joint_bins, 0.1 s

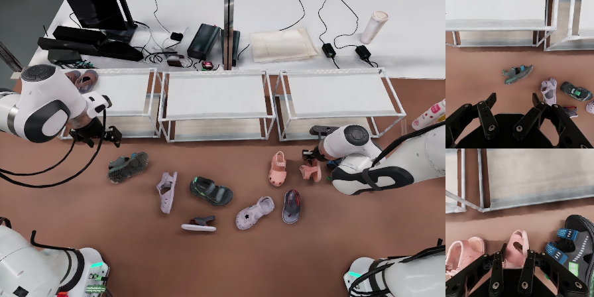R joints 0 11 15 -149 -33 173 48, 459 -364 55, 26 3 -97, -2 -100 -4, 49. L joints -34 -25 19 -147 9 122 -22, 394 439 253, 0 0 -100, 3 -100 0, 85. Camera 6 6 1012, 46 2 -89, 3 -100 0

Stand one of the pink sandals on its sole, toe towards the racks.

132 117 129 129 150 118 112 25 128 128 128 128 128 128 128 255
